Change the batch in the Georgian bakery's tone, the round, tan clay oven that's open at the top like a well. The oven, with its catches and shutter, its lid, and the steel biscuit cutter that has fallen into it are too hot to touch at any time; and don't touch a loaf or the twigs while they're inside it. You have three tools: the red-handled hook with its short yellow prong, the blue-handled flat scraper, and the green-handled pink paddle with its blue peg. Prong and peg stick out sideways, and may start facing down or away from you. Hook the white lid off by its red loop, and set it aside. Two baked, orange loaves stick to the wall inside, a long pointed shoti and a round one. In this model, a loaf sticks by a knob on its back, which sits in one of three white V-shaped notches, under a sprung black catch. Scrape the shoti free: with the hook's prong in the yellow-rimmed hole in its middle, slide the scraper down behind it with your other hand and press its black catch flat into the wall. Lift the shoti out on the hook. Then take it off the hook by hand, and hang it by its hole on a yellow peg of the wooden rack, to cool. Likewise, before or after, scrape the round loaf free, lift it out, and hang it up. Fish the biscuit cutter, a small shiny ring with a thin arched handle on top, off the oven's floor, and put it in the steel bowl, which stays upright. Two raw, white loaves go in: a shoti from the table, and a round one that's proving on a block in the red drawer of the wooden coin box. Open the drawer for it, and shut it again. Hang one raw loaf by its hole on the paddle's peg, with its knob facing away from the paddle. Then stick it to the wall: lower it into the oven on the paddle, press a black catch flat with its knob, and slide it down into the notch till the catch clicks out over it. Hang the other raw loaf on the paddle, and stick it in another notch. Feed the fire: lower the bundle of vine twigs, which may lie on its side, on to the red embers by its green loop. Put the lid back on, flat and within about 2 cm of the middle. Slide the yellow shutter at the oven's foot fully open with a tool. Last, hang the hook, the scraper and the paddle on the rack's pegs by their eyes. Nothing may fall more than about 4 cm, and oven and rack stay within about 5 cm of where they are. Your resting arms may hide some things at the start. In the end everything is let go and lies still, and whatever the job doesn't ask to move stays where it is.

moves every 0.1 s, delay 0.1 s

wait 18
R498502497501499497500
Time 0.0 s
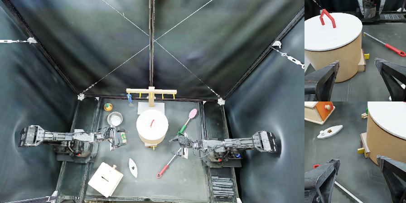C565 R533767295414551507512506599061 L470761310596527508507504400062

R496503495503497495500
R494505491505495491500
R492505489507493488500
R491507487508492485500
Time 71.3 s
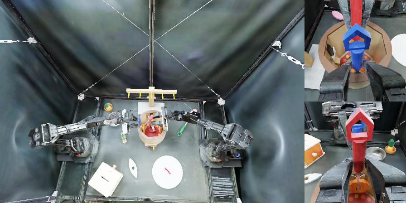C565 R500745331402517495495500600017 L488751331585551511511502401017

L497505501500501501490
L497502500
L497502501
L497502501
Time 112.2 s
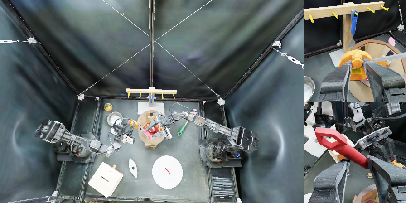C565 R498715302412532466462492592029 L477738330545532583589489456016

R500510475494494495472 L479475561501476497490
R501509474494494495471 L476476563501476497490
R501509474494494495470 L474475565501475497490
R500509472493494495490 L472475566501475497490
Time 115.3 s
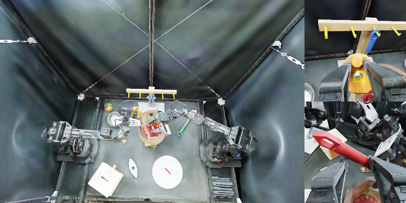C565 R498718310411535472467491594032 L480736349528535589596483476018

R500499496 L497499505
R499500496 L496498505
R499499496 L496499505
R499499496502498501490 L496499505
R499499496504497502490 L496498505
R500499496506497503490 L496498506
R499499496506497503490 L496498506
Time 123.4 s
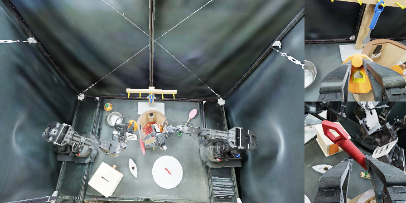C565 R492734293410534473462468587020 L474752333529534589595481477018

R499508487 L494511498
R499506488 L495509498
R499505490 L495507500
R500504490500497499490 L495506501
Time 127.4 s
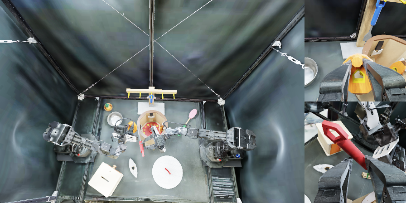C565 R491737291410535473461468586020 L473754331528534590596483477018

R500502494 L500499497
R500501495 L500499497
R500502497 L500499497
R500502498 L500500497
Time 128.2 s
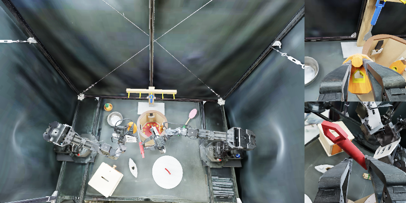C565 R491737290411535472460468586020 L473754330527535590596483477018

hold
R500502500
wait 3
R501502502 L501501501
R501502502 L501501502
R502501504 L502502504
R502501506 L502502506
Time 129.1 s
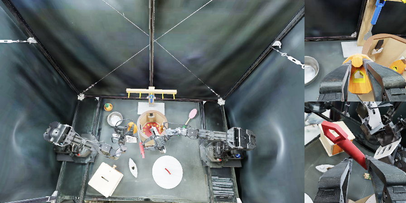C565 R491738289411535471460469586020 L473754330527535590596484477018

R503501508 L503503508
R503500511 L502502509
R503499512 L502502510
R502499512 L501503509
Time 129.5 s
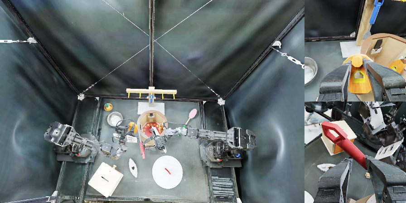C565 R492739289412536470458469586020 L474755330528535590596484476018

R502498511 L500503508
R501498510 L499502507
R501498509 L499502506
R501497510 L499502505
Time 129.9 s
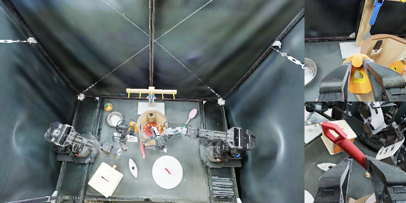C565 R492739290412536470458470586020 L475755331528534590596484476018

R501497510 L498503505
R501497510 L499502505
R501497510 L499502505
R501497510 L498503505
R501497509 L499502505
R500498507 L498503505
R500498506 L499503504
R500499504 L499503503
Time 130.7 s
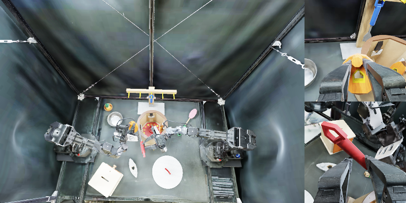C565 R493739291411535470459469586020 L475755332527534590596484477018

R500499504 L499503502
R500499504 L499503502
R500498503 L499502502
R500498504 L499502502
R499499503 L499503502
R499499503 L499503502
R499499503 L499503502
R499499503 L499503502
R499499503 L499502502
R499499503 L499502502
R499499502 L499502502
R500499502 L500503501
R500499502 L500503501
R500499502 L500503501
L500503501
L500502500
L499503500
L500503499
L499503500499502498500
L499502500499505497500
L498501500499507496500
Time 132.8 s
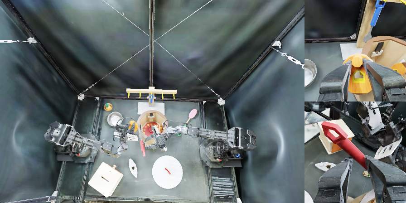C565 R493738292411535471460469586020 L475755333529534589595482476018

L497500500499508495500
L498500500500508495500
L499501499500509495500
L500501498500509495500
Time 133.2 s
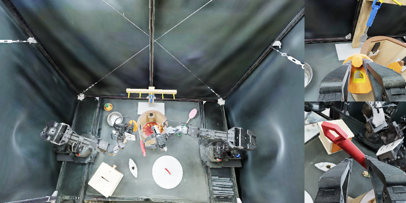C565 R493738292411535471460469586019 L474755334538532587592477468018

L500501497500509495500
L500500495500508496500
L501500494500507497500
L501499493500506497500
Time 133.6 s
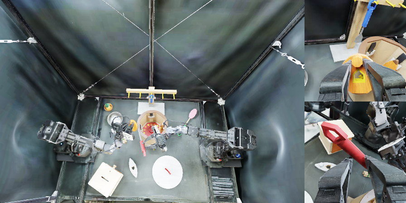C565 R493738292411535471460469586019 L474754334545530584588473462018

L502499492500506497500
L502499491500505498500
L502498490499504499500
L502498489499503499500
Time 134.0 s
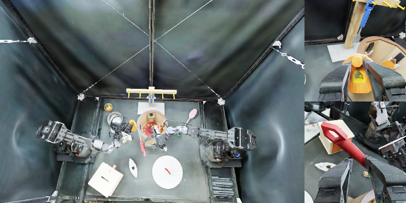C565 R493738292411535471460469586019 L473754334548530583587471460018

L502497488500503499500
L502497489500503500500
L503497489500504500500
L504498490500504499500
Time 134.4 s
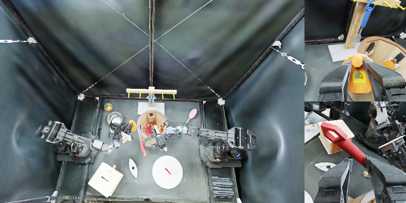C565 R493738292411535471460469586019 L473754333547530583588472461018

L504498490499503499500
L504498490499503499500
L504498490500504499500
L504497491500504499500
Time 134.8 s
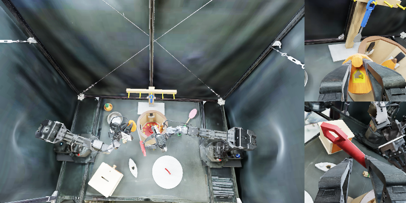C565 R493738292411535471460469586019 L472754333547530583588472461018

L505497491500504498500
L505497491500504499500
L504498491500504499500
L504498491500504499500
L505498491500504499500
L505498491500504499500
L504498491500504499500
L504498491500504499500
L504498491500504499500
L508498491499504499500
L511497492499503499500
L512497493500503499500
L511499494
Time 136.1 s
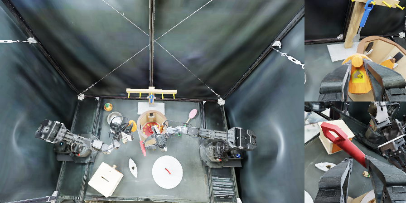C565 R493738292411535471460469586019 L474753333548530583587472460017

L511499493
L511499493
L511498491
L510497489
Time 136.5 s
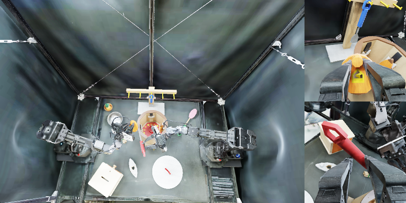C565 R493738291411535471459469586019 L476753332548529583587472460017

L509497487
L508496486
L508497484499503499500
L507497484499503499500
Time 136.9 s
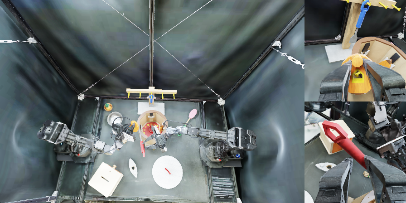C565 R493738291411535471459469586018 L477752331548529583587472460017

L506497486499503499500
L506497487499503500500
L506497489
L505499490
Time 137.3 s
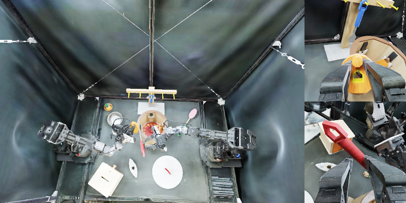C565 R493738291411535471459469586018 L477751330548530583587472460017

L505499490
L505499490
L505499490499503499500
L505499491499503499500
L505499491499503499500
L505499491
L505499491499503499500
L505499491499503499500
L504499492
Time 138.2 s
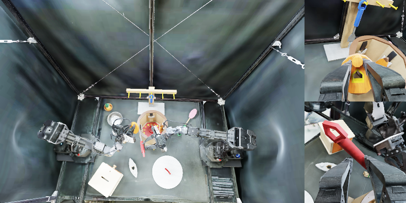C565 R493738291411535471459469586018 L477751329549530582587472459017

L503499494
L502499497
hold
hold
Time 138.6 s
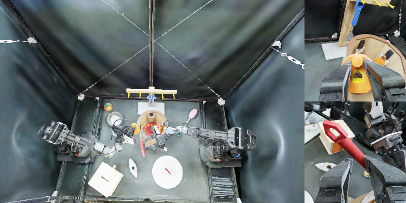C565 R493738291411535471459469586018 L478751327550530581586471458017

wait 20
L490501499500500500490
L480501496500500501490
L475503494500500503490
L476505492499501504490
L480515489497504509490
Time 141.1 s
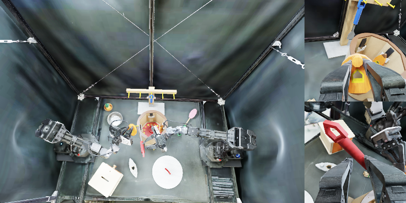C565 R493738291411535471459469586018 L472751325550531581586471458016

L484523485494506512490
L486532482492507515490
L487538481491508516490
L490528488494506512490
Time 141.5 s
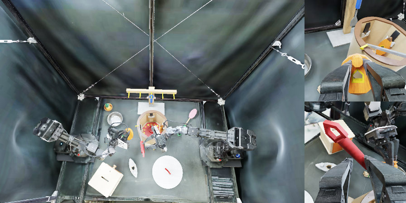C565 R493738291411535471459469586018 L468760319551545573586481452016

L490529489494505512490
L488534487494506514490
L489531488495506513490
L488533486494506514490
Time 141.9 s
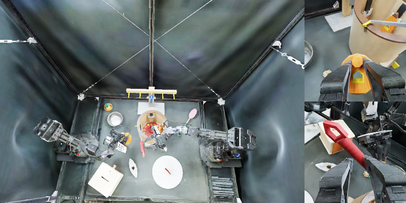C565 R493738291411535471459469586018 L465769314549556566584490446016

L486536484493507515490
L489529488494505512490
L488530487494506512490
L485535485493507514490
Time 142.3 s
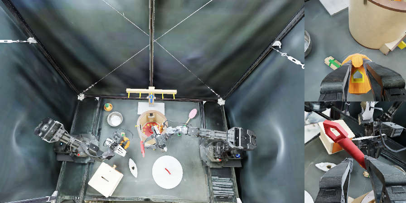C565 R493738291411535471459469586018 L462778309546567559580497441016

L487528489494505512490
L486529488494505512490
L485533485493507514490
L486528488494505512490
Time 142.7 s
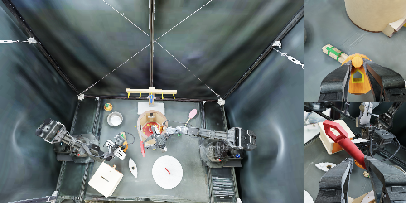C565 R493738291411535471459469586018 L459788304540577550575504434016

L486528490494505511490
L484530490493504512490
L485532493494503511490
L488530496496502508490
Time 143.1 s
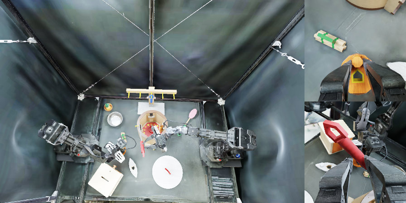C565 R493738291411535471459469586018 L456797299533585542569508428016

L490528500498501505490
L492528502499500503490
L493519503
L494510504
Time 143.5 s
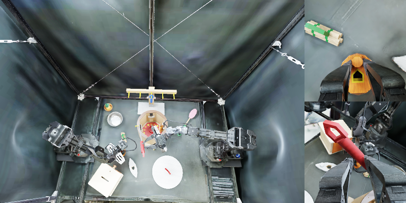C565 R493738291411535471459469586018 L454805298532586539567509426016

L497502503
L500499501499499500490
L500499501499498500521
L500499501499498499521
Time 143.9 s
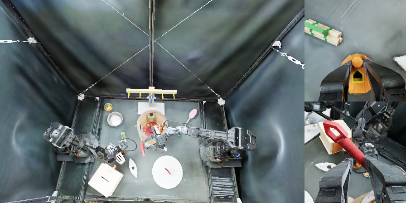C565 R493738291411535471459469586018 L455805298532586539567509426021

L499499502499499500516
L499500502
L499500502
L499500502
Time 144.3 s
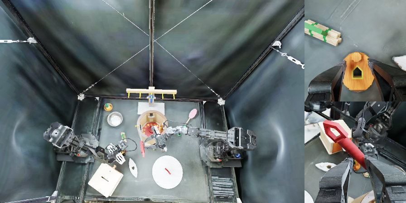C565 R493738291411535471459469586018 L455805298532586539567509426036

L498500502
L498489498
L498478495499498499500
L499471493500500498500
L499470491501502499500
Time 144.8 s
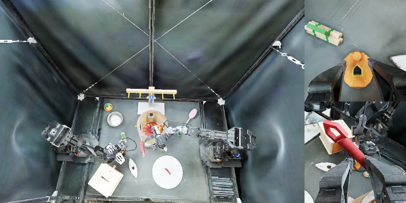C565 R493738291411535471459469586018 L455799297532586539567509426036

L505470492506506499500
L511469493510510498500
L516466493513513498505
L519463492514515498505
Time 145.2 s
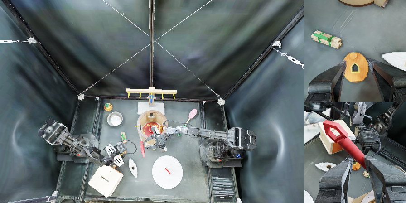C565 R493738291411535471459469586018 L458789294538581544559516421038

L520462492515515498505
L520461491515515497500
L520461491515515497500
L520460491515515497500
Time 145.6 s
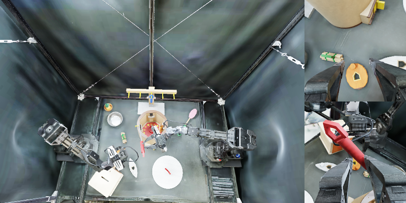C565 R493738291411535471459469586018 L464776291550571550543530415043

L519460490515515497505
L519459490516514497505
L519459489516514497506
L519459489516514497500
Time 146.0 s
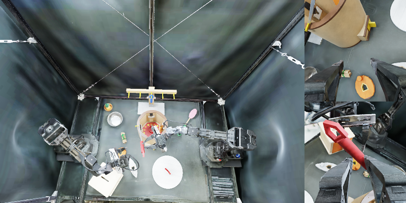C565 R493738291411535471459469586018 L471762287562558553529546416048

L519459489516514497500
L520459489516514497500
L519459488516514497505
L519459488516514497505
